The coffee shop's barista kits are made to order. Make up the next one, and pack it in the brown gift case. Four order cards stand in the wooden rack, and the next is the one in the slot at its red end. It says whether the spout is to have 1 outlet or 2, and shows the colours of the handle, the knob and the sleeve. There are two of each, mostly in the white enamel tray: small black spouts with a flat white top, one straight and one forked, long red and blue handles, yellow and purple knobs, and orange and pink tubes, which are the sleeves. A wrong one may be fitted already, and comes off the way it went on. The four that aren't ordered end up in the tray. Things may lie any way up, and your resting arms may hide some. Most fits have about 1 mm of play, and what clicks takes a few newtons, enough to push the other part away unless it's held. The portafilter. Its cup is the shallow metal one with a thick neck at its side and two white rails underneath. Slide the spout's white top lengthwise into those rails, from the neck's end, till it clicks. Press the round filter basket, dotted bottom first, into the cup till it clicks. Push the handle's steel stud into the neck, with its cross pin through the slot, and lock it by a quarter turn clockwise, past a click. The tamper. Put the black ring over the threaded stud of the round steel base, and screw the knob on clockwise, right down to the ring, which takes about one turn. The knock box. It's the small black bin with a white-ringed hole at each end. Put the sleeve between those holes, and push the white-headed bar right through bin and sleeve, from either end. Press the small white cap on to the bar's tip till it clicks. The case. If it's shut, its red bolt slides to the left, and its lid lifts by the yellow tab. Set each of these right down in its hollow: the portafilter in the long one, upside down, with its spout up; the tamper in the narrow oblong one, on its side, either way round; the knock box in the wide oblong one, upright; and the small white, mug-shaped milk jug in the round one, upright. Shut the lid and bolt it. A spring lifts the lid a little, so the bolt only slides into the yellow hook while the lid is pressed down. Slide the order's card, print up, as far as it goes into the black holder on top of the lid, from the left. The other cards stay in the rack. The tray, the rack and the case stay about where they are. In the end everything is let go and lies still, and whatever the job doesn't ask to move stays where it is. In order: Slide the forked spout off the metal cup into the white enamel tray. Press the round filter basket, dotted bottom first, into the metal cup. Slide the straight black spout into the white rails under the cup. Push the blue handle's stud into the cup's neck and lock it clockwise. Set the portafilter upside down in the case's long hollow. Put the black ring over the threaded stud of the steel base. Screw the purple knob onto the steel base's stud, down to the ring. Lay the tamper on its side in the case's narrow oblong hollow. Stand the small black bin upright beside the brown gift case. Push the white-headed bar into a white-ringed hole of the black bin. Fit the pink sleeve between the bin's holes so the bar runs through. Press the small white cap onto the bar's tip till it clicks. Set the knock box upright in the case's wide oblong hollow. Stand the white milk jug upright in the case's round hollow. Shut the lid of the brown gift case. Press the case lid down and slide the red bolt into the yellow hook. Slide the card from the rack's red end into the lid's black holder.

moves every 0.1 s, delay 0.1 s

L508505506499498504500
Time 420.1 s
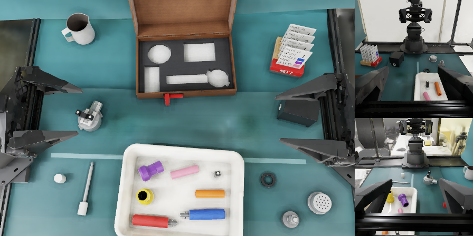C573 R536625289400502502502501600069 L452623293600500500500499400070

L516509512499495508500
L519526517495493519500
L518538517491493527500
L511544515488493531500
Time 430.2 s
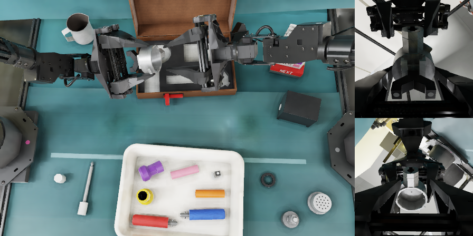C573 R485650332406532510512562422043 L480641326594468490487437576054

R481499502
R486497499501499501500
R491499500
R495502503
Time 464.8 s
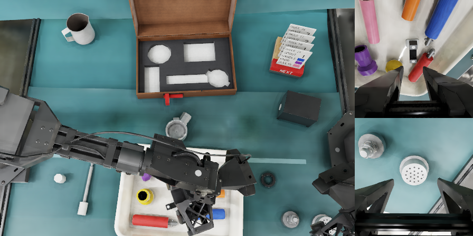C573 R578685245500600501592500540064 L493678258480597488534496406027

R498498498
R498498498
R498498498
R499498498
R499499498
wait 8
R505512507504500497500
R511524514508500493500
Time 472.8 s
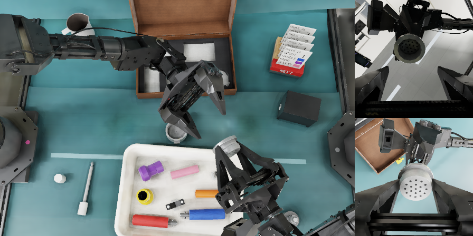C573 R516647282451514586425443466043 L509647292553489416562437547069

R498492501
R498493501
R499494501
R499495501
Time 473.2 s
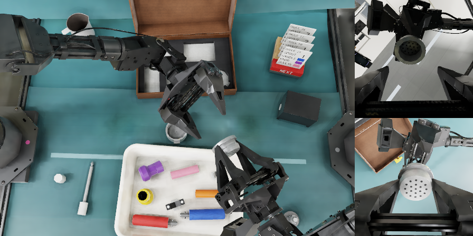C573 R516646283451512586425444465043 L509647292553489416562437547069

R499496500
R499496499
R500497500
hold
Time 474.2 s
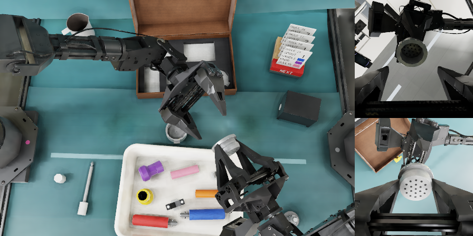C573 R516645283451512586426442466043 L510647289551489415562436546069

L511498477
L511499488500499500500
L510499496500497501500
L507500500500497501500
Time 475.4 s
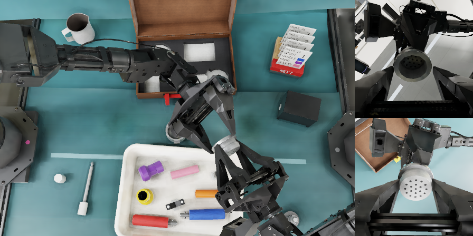C573 R516645283451512586426442466043 L514646283551488415562436546053

L500501500500500501460
L500501500500500501460
L500501500500500501460
hold
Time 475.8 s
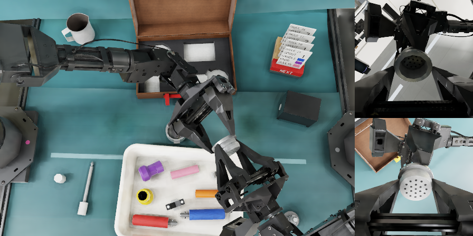C573 R516645283451512586426442466043 L514646283551488415562436546053

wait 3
R499500500500500500515
R499500500500500500515
R499500499500500500513
hold
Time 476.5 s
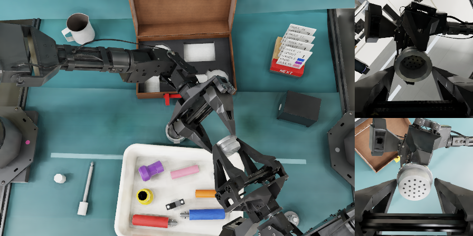C573 R516645283451512586426442466057 L515646283552489415563437546053

R501500486500497500500
R501499474499494501500
R507498468499495501500
R513498467500496500500
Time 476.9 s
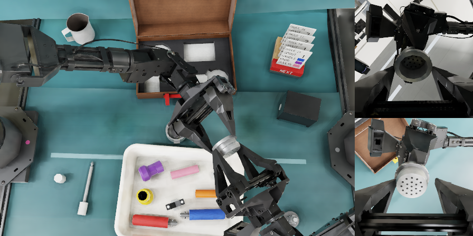C573 R516644278448513585427441464057 L514646282551489414563437545053

R515498480501501499500 L500499502
R515500493501505499500 L500499503
R509501500501505499500 L500499502
R504502500 L500499502
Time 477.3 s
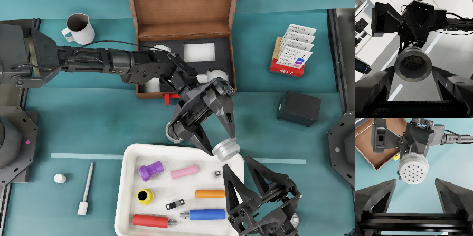C573 R521643274450512586426442466057 L514646282551489414563437545053

R502502499 L498470501502499494490
R501502498 L496439499504500488490
R501503498 L495440488505503494490
R501503498 L494455478504506503490
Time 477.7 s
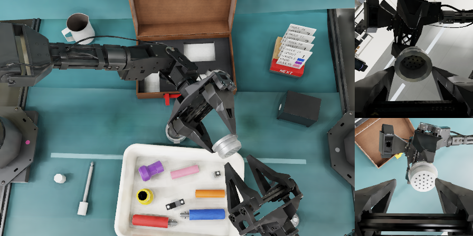C573 R521643274451512586426442466057 L514634282550488414559432543053

R501502498 L486498469513512512490
L477525461522518516490
L471540468529519516490
L469543478532518515490
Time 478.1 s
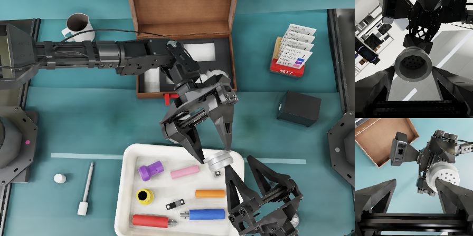C573 R521643273450512586426443465057 L507642274535516408577439519053

R499500502 L469543486534517513490
L469541495535515512490
L472540507537512511490
L474540513538511510490
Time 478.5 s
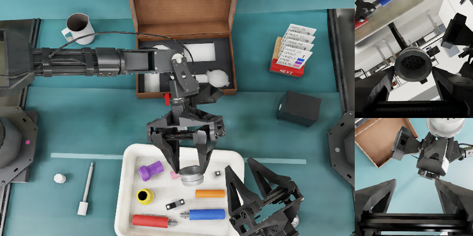C573 R521643273451512586426443465057 L496660272510557418587456480053

L481536523539508507490
L487531530539507504490
L494522539540505500490
L499515544541505498490
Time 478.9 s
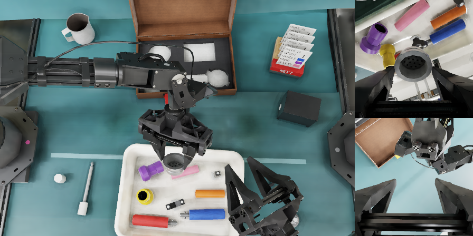C573 R521643273451512586426443466057 L489674282497588452588480457053

L501516550539504498490
L501517554538504498490
L505515543528502497490
L506515530519501496490
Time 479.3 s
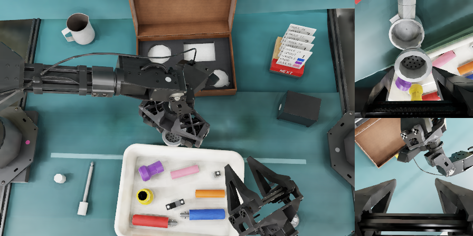C573 R521644273451512586425443466057 L489680300497600492586499449053

L505511514510501496490
L505509505505501497490
L502507500503501499490
L500506499
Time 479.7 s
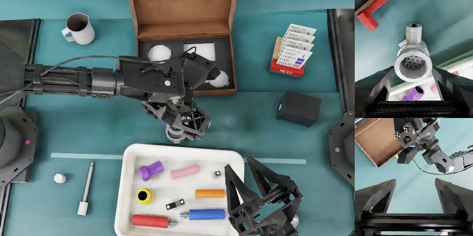C573 R521644273451512586425443466057 L491681304501600499586498449053

L499505498
L499505498
L499505497
L499504498
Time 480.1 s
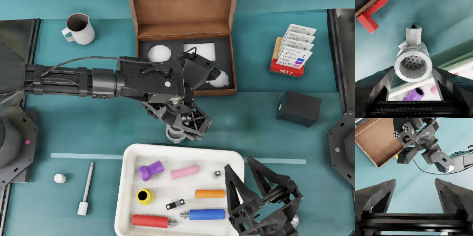C573 R521644273451512586425443466057 L491682303501600500586499448053

L499502498
L500501500
hold
hold
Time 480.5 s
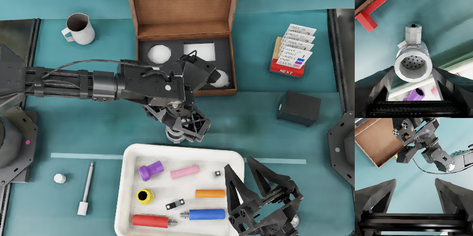C573 R521643273451512586426443466057 L491683303501600501585500448053

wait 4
L498501499
L495503497500501501490
L496505496500502501490
L498504496499503500490
L499506496499503500490
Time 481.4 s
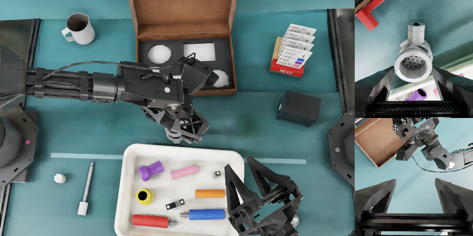C573 R521643273451512586426443466057 L490684302500600501585501447053

L499507498
L499509499
L499510499
L499511499
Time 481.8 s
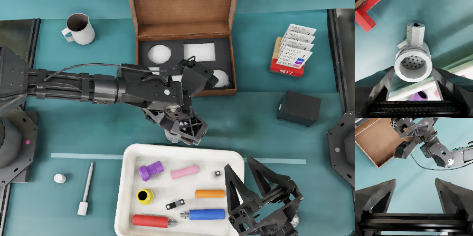C573 R521643273451512586426443466057 L489687302500600501584500446053

L500511499
L501508499
L503504499500501499490
L502504499
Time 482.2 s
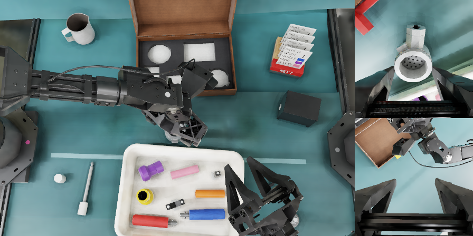C573 R521644273451512586426443466057 L490689302500600501584500446053

L502503499
L501503499
L501503499
L501503499
L501503499
L500503499
L500503499
L500503499
L500503499
L500503499
L500503499
L500503499
R498500510498504499500 L501501500
R495500519497507498500 L502500500500501499490
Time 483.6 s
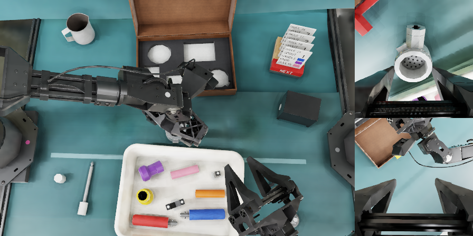C573 R521644274452513587425443467057 L490689302501600501584500446053

R496513525492510488500 L501500500500500500490
R500527526487511477500 L500500500
R503534520482509472500 L500500500500500500515
R504536515479507472500 L501500500500500500515
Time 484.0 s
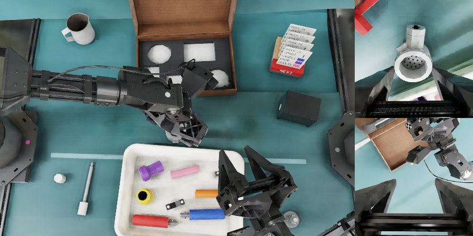C573 R521652282468533589410459483057 L490689302501600501584500446054

R504535509476504475500 L501499500500500500512
R503533505474503476500
R500529499471501479476 L508482501500500496500
R497526495469500482476 L515467502501500492500
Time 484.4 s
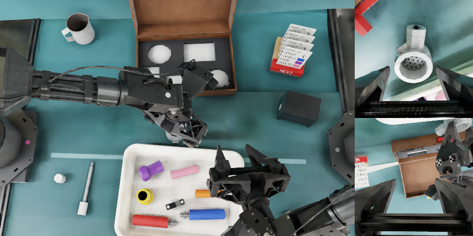C573 R522665285488565575401487495048 L490689302500600501584500446066

R492522489467497487486 L524463517501497492500
R488518485465496490500 L531464532501495495500
R492525475466492491500 L514482529499502503478
R497533468469489490500 L492503522498509512478
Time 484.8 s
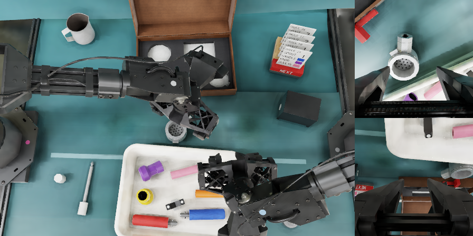C573 R519675281499590544400503491034 L497680308504600501584498447057

R493526469477490497500 L494507510499508507488
R489517474484493503500 L506502504500504499500
R492508486491497504500 L510497503500502495500
R498505494495498501500 L508496502500501496500
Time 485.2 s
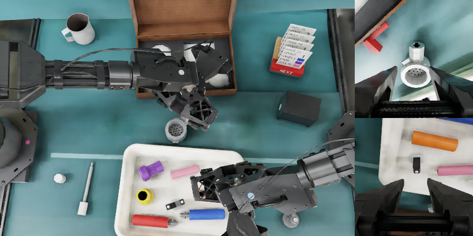C573 R516681272494597524402499481034 L495683310498600500580502440045

R501504498 L505496502
R502503500 L503495501
R503503500 L503495501
R503503500 L503495501
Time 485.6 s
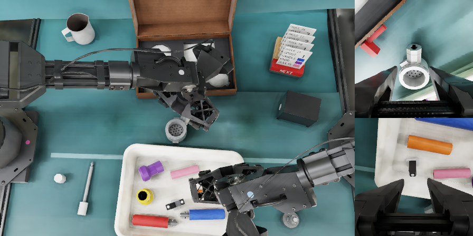C573 R516681271494597523402499480034 L496683310499600500580501440045

R502502499 L503496502
L503496502
L502497501
L501498501
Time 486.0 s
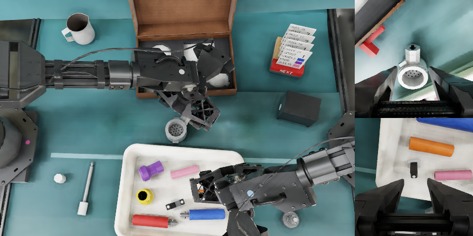C573 R516682271495597522402499480034 L496683310499600500580501440045

L500498501
L500498501
L500498501
L500498501
L500498501
L500498501
L500498500
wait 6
R508511507502501497500 L495515501500500504500
R516522513503501493500 L490530503499499507500
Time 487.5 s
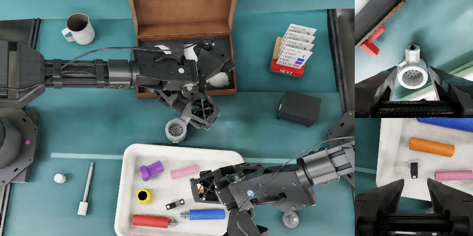C573 R517682272495597522402500480034 L496682311500600500580500440045

R509529512502498496500 L494535503499500505500
R497529508500495501500 L498537502500501502500
R492522503499495503500 L500529499
R492516501499497503500 L499522496500501500500
